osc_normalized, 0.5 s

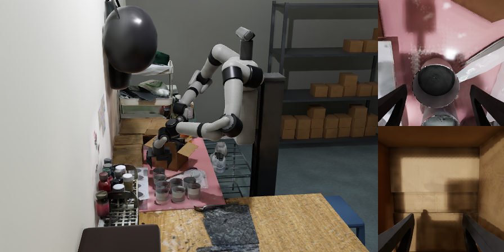R 339 -82 50, 17 30 -94, 88 -48 0, 53. L 413 112 78, -2 -26 -96, -100 6 1, 73. Camera 453 1796 897, -10 -93 -34, -99 11 0

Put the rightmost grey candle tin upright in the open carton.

[0.001, 0.002, 0.001, 0.000, 0.000, 0.000, -0.21, 0.000, 0.000, 0.000, 0.000, 0.000, 0.000, -0.64]
